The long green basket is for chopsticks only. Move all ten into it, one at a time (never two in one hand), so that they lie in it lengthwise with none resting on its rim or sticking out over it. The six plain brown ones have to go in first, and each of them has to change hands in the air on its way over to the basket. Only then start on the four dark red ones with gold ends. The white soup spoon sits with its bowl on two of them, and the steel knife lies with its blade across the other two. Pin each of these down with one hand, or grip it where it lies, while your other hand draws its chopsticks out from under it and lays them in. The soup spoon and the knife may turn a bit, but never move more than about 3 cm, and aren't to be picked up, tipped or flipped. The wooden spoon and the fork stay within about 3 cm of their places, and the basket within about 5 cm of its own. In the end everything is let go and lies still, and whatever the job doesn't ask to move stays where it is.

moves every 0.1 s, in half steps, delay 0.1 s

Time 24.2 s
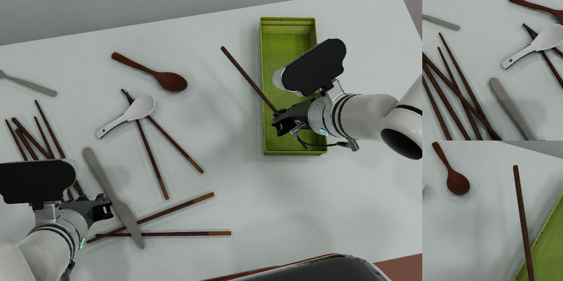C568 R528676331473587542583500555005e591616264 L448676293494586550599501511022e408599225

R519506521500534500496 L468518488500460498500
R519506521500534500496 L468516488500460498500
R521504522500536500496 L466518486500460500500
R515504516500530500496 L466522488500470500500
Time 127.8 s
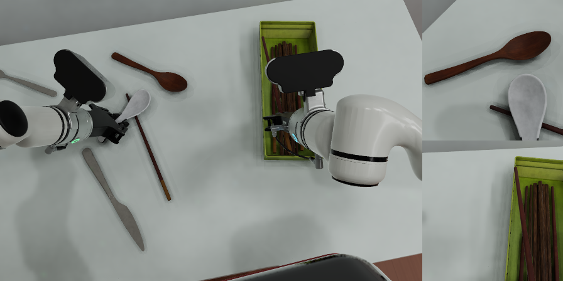C568 R530677332493587550599500514005e588604282 L453694337527586543573510433017e430595256

R517502514500510500495
R514500512500508500495
R514500512500508500495
R516500512500508500495
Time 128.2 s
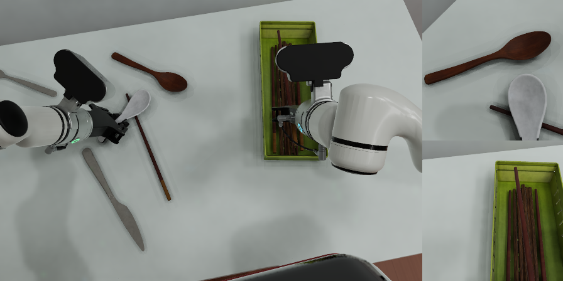C568 R533677335496587550600500507005e588604282 L453694337527586543573510433017e430595256

R514498512500508500495
R512498511500508500495
R512500511500506500495
R512500509500506500495
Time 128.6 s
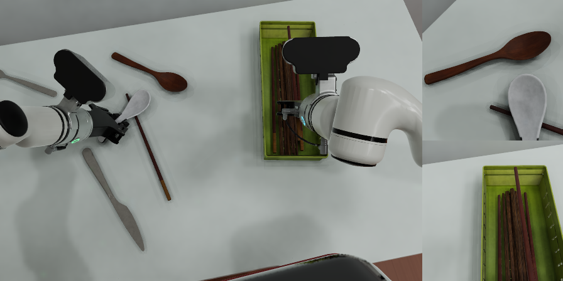C568 R536677337499587550600500502005e588603283 L453694337527586543573510433017e430595256

R507500506
hold
hold
hold
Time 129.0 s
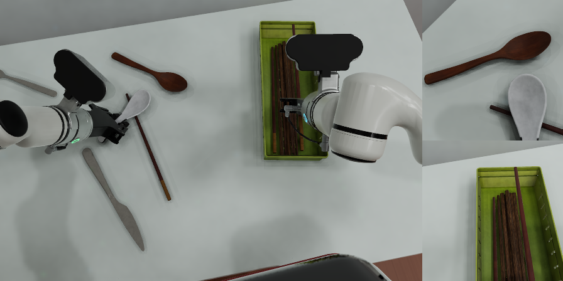C568 R537677338500587550600500500005e588603283 L453694337527586543573510433017e430595256

hold
R500518502
R500538502
R499552496
R497554495
R497542495
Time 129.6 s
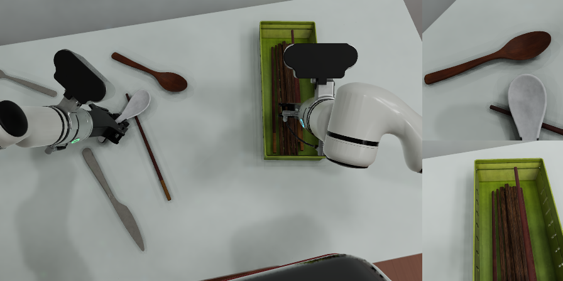C568 R537685339500586550600500499005e587606281 L453694337527586543573510433017e430595256

R497530495
R497514497500500500514
R499506498500500500510
R498500500500500500508
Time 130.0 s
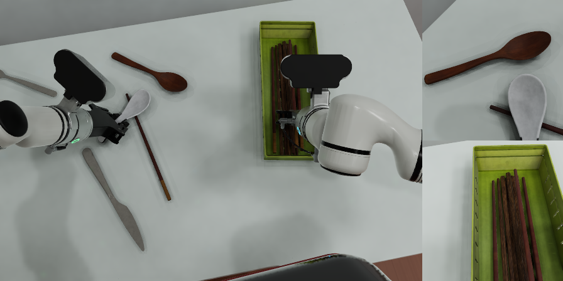C568 R537689338500586550600500499011e586608279 L453694337527586543573510433017e430595256

hold
hold
hold
hold
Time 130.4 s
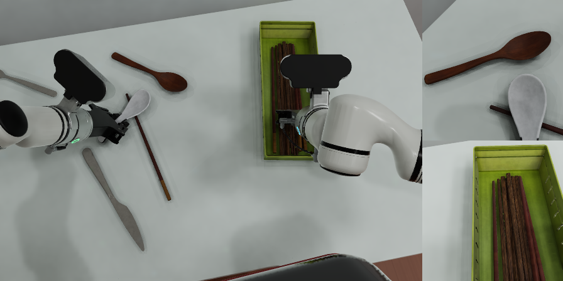C568 R537689339501586550600500499015e586608279 L453694337527586543573510433017e430595256

hold
R500480500
R500458500
R482434498500496500500
R470424488500492500500
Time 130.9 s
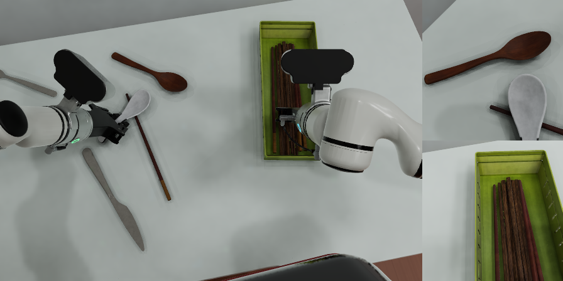C568 R536684338500587549600500499015e586606281 L453694337527586543573510433017e430595256

R445450480500488500506
R438484477499486498506
R428502468498484500500
R455500481500490502500
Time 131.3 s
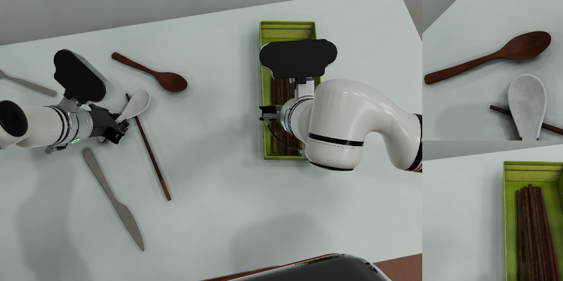C568 R526677334497587549600500507020e581604284 L453694337527586543573510433017e430595256

R457500481498492500500
R444502478498490500500
R424502467498484501500
R454502478498490500500
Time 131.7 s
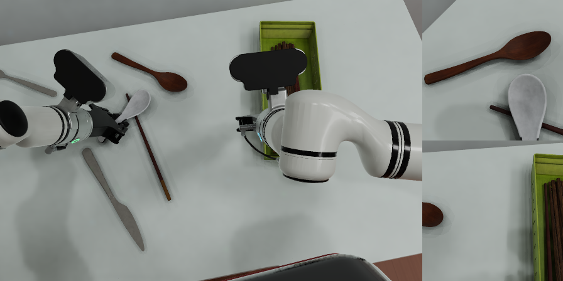C568 R516677329494588547599500513020e574605285 L453694337527586543573510433017e430595256

R453500480498490500500
R444502476498488500500
R426502467498484501500
R452502478500490500500
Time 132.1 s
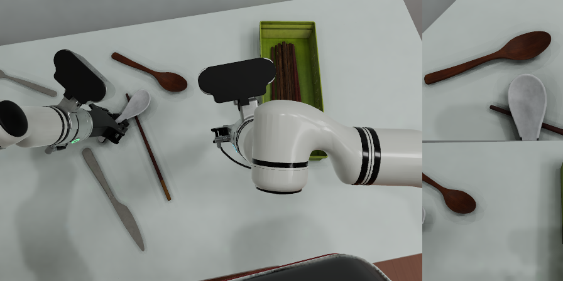C568 R507677325491588546598500519020e567605285 L453694337527586543573510433017e430595256

R454500478500490500500
R444502476498488500500
R428502468498484500500
R452500478498490501500e465482508
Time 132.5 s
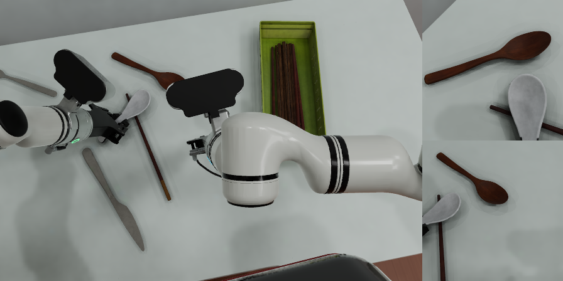C568 R497678321488589544596499527020e560605285 L453694337527586543573510433017e430595256

R452502478498492501500e463478507
R445504482500490498500
R431504473500486500500
R454502476498490501500
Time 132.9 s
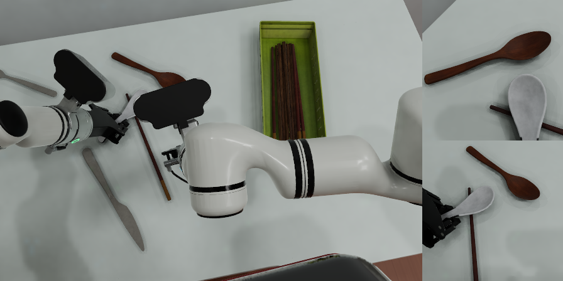C568 R487679317486590542595499532020e551602285 L453694337527586543573510433017e430595256

R469512484e473482502
R472522489500498500500e469480501
R468518488
R472514489500496500500
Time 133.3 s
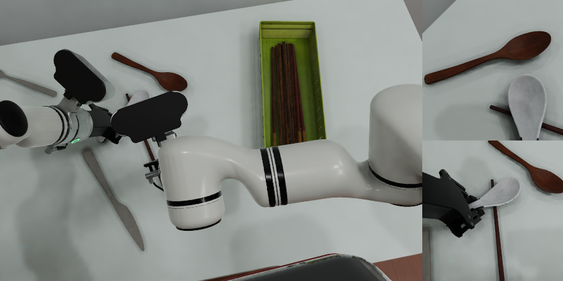C568 R478682312484590541593500536020e544599284 L453694337527586543573510433017e430595256

R480512489
R485512492
R487512495e483482504
R487512495e482478506
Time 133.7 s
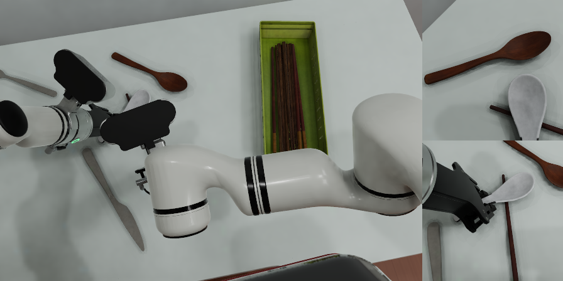C568 R475685310484590540593500537020e540599282 L453694337527586543573510433017e430595256

R487506501
R489506502
R491508496
R495504497
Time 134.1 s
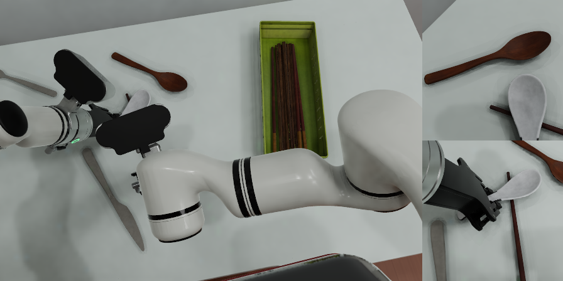C568 R473687310484590540593500537020e537597282 L453694337527586543573510433017e430595256

Re495488505
Re497488505
R497496503
R497498503
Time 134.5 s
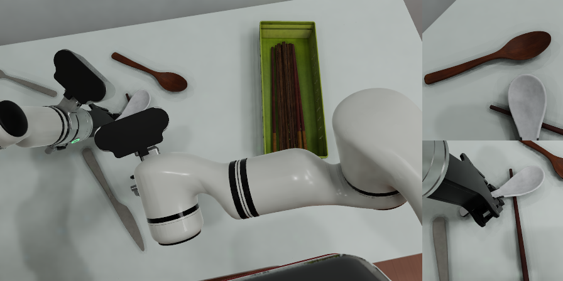C568 R473688310484590540593500538020e536596282 L453694337527586543573510433017e430595256

hold
hold
hold
hold
hold
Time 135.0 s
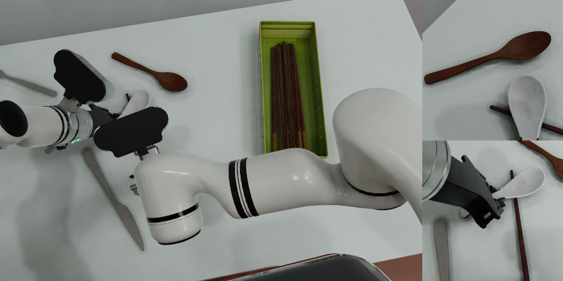C568 R473687310483590540592500538020e536596282 L453694337527586543573510433017e430595256

R498510508506498501500
R496520517509496504500
R494528515509496504500
R493528513507498504500
R492524506e484498490
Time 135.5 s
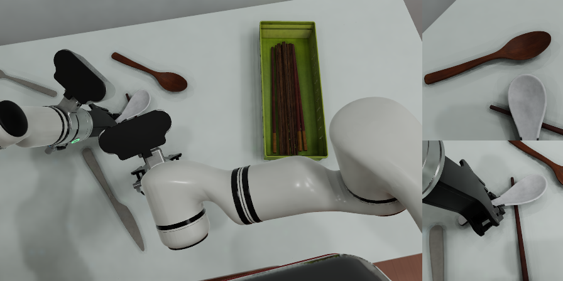C568 R472691314480587546592500540020e536598280 L453694337527586543573510433017e430595256

R493520504e483492494
R493510504
R496508501
R497508497500498500491
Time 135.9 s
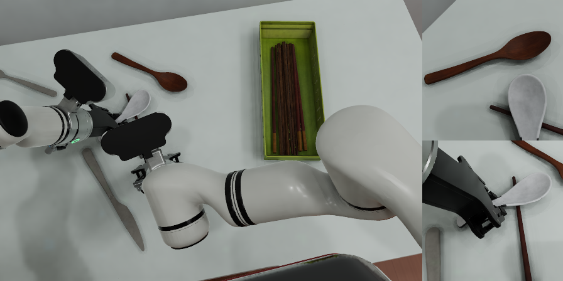C568 R471694315480586546592500540020e534597279 L453694337527586543573510433017e430595256

R497506497500500500491
R497506495498500500482
R495504495498498500487
R497502495500498500495
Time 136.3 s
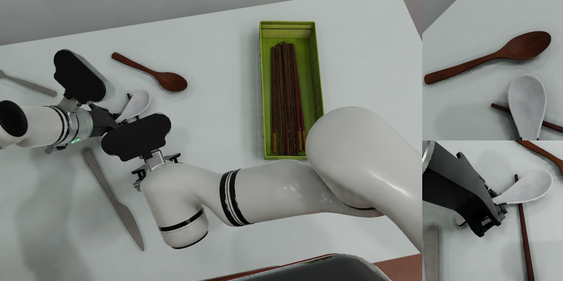C568 R471695316480586546592500540006e532595279 L453694337527586543573510433017e430595256

R499502496500500500495
R508500477500500500495
R514498460
R520498453
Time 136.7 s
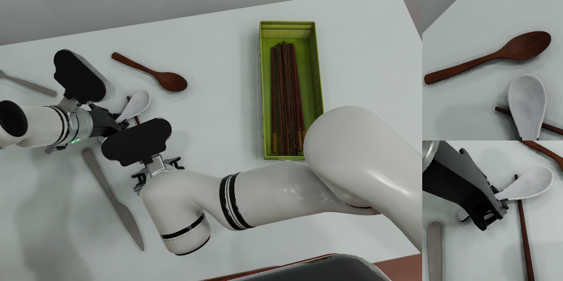C568 R471695314480586546592500540006e532595279 L453694337527586543573510433017e430595256

R525498457e526520504
R526498453e527526500
R527502449
R522486454
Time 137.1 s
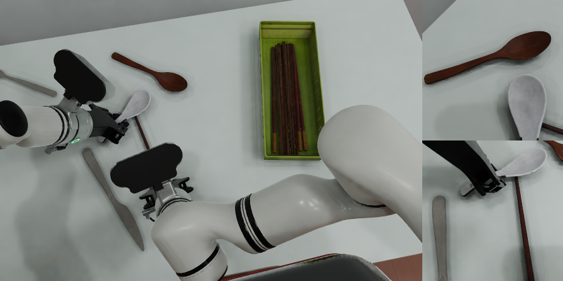C568 R476695303480586546592500540005e536598280 L453694337527586543573510433017e430595256

R518468461
R511436482
R505414495e510470527
R527422525502506500495e526470535
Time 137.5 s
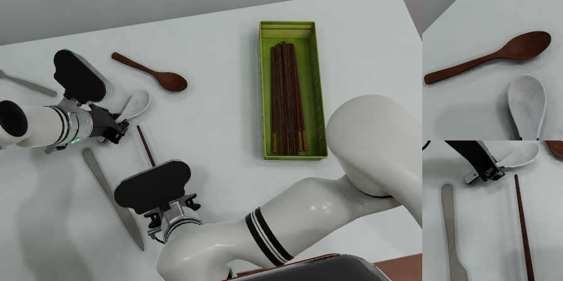C568 R478686295480587545592500540005e538596283 L453694337527586543573510433017e430595256

R555442542500510498495
R569470556502514499495
R564490557502514500495
R565502555500514500495
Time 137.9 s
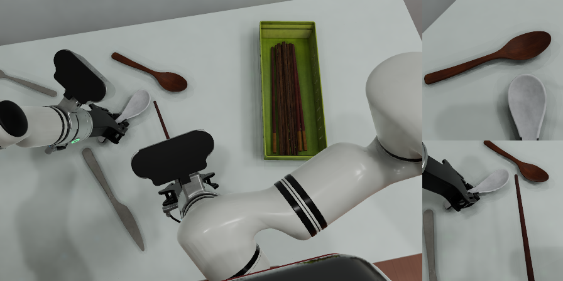C568 R488676302482587547594500535006e545591289 L453694337527586543573510433017e430595256

R538500536500510500495
R539500534500510500495
R548502539500510500495
R564502551502514499495
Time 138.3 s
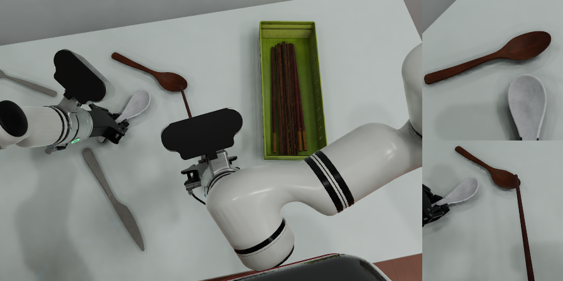C568 R495676309485587547596501529006e552590292 L453694337527586543573510433017e430595256

R541500533502510499495e538510503
R539500532500508500495e543512500
R549502537498510501495
R564502551500514500495
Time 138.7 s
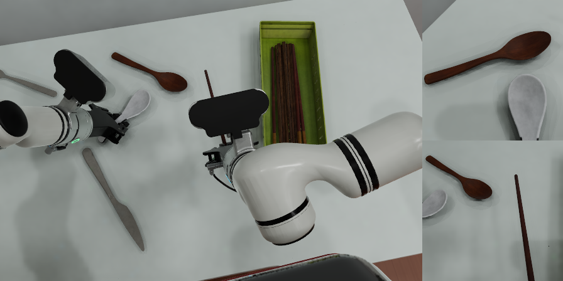C568 R505677317489587549598500522006e561591294 L453694337527586543573510433017e430595256

R541500533500510500495
R540502530500510500495
R548502539500510500495
R564500551500514498495
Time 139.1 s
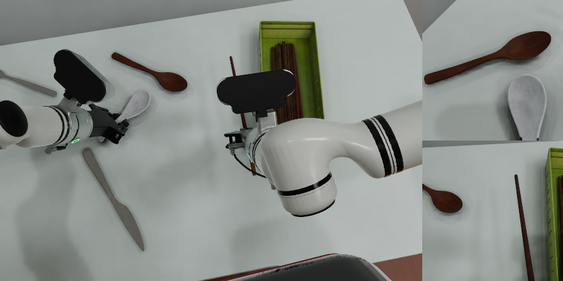C568 R514677324492587549599501515006e569590295 L453694337527586543573510433017e430595256

R541500533500510498495
R538500530500508500495e532502495
R541502533500508500495e536502495
R553502538502512500495
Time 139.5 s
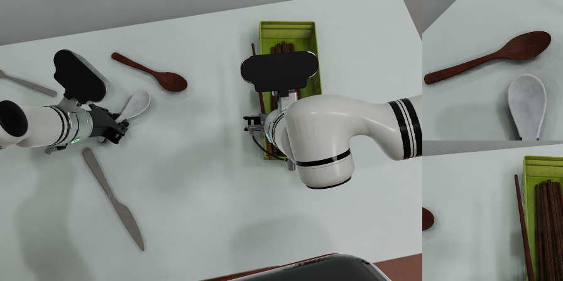C568 R523677332496587550600500508006e576588295 L453694337527586543573510433017e430595256

R538500528500508500495
R524500520
R520500517500504500495
R519500513500504500495
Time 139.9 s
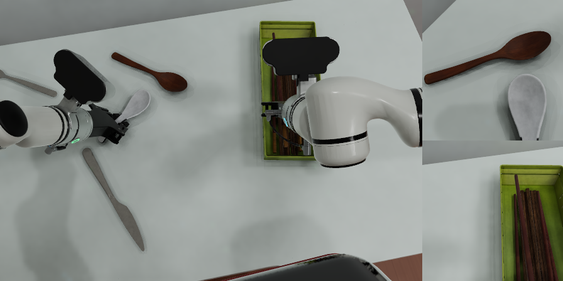C568 R529677337498587550600500504006e580588295 L453694337527586543573510433017e430595256

R519500513500506500495
R514500512
R514500512
R514500512500502500495
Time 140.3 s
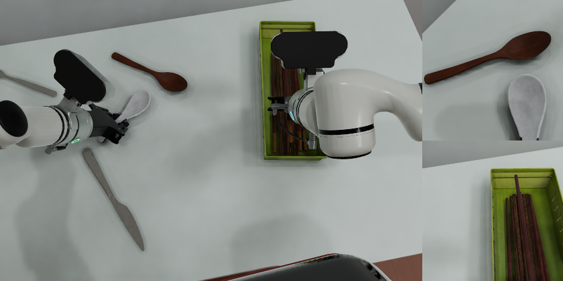C568 R532677339499587550600500501006e582587294 L453694337527586543573510433017e430595256

R516500510500504500495
R513500507
R507500504
hold
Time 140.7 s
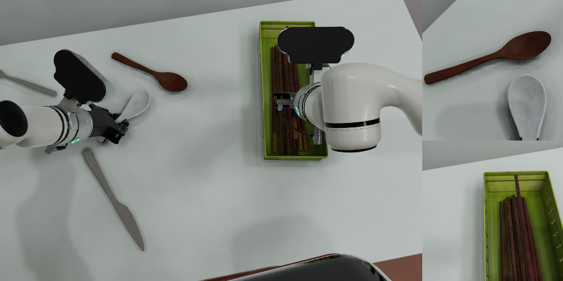C568 R534677341500587550600500500006e583587294 L453694337527586543573510433017e430595256

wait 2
R500520500
R500540500
R499554496
R497554495
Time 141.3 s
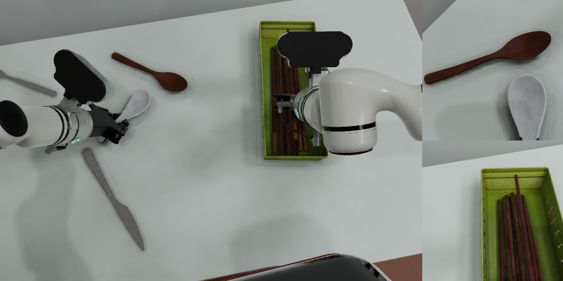C568 R535682342500586550600500499006e583589293 L453694337527586543573510433017e430595256

R497542495
R496530493
R495514495500500500514
R497506495500500500510
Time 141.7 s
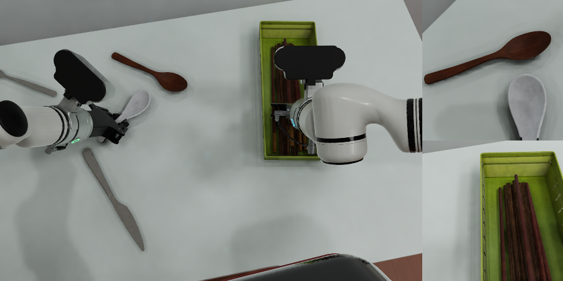C568 R535689341500587550600500499006e581593292 L453694337527586543573510433017e430595256

R498502500500500500507
hold
hold
R497502495
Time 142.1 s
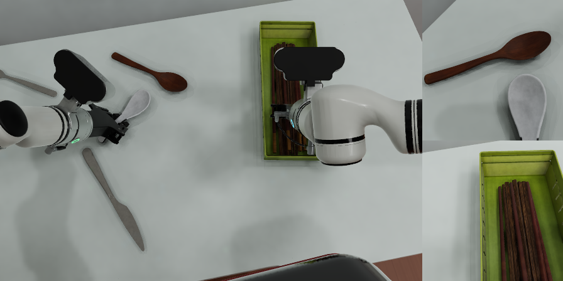C568 R535689341500586550600500499015e581594292 L453694337527586543573510433017e430595256

R499500498
hold
R500490500 L500500500500500500514
R500480500 L500500500500500500506
